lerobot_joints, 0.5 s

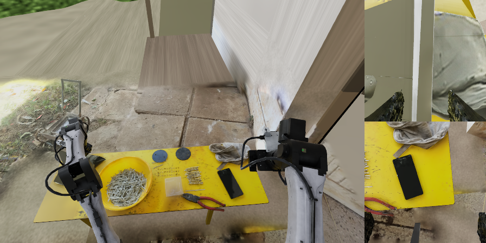R joints -14 77 99 -85 -5 -13, 272 -278 307, 47 -2 -88, -1 -100 2, 94. L joints 30 142 137 -74 -21 -41, 424 539 90, -2 40 -92, 95 -27 -14, 41. Camera -78 -4 871, 70 2 -71, 1 -100 -2
{"right_j1.pos": -14.0, "right_j2.pos": 76.7, "right_j3.pos": 99.2, "right_j4.pos": -84.8, "right_j5.pos": -5.4, "right_j6.pos": -12.8, "right_grip.pos": 100, "left_j1.pos": 29.6, "left_j2.pos": 141.9, "left_j3.pos": 136.8, "left_j4.pos": -73.9, "left_j5.pos": -20.7, "left_j6.pos": -41.5, "left_grip.pos": 44}

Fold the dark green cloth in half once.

{"right_j1.pos": -14.0, "right_j2.pos": 76.7, "right_j3.pos": 99.2, "right_j4.pos": -84.8, "right_j5.pos": -5.4, "right_j6.pos": -12.8, "right_grip.pos": 100, "left_j1.pos": 29.8, "left_j2.pos": 140.1, "left_j3.pos": 135.6, "left_j4.pos": -72.8, "left_j5.pos": -21.4, "left_j6.pos": -43.7, "left_grip.pos": 59}
